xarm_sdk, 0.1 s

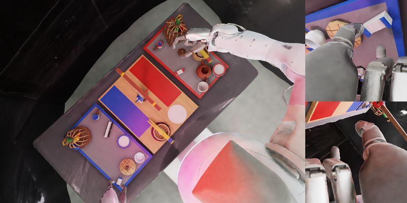R 524 -273 151, 9 76 -64, -99 11 -1, 48, tips -52 -66 200, -49 -123 201, -25 -78 96, -5 -80 91, 13 -87 81. L 251 406 59, 8 -20 -98, 91 41 -1, 38, tips -48 72 197, -48 119 198, -27 76 99, -5 79 94, 13 84 84. Camera 381 40 1010, 6 -6 -100, -69 -73 0
right.set_servo_cartesian([524.3, -272.6, 151.3, -179.2, 50.1, -95.6])
right.set_gripper_position(426)
right.move_thumb(-51.9, -65.7, 200.4)
right.move_index(-49.1, -123.4, 200.9)
right.move_middle(-24.8, -77.7, 96.4)
right.move_ring(-4.7, -80.5, 90.6)
right.move_little(13.5, -86.9, 81.4)
left.set_servo_cartesian([251.0, 405.5, 59.3, -179.2, 12.1, 114.6])
left.set_gripper_position(344)
left.move_thumb(-48.3, 71.8, 196.9)
left.move_index(-48.2, 119.4, 197.6)
left.move_middle(-26.5, 76.2, 98.8)
left.move_ring(-5.4, 78.6, 93.9)
left.move_little(13.2, 84.2, 83.6)

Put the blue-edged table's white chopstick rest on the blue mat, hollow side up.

right.set_servo_cartesian([524.5, -272.6, 151.5, -179.2, 50.1, -95.6])
right.set_gripper_position(446)
right.move_thumb(-51.8, -65.8, 200.4)
right.move_index(-48.9, -122.8, 200.8)
left.set_servo_cartesian([253.6, 403.9, 45.4, -179.2, 12.1, 115.0])
left.set_gripper_position(332)
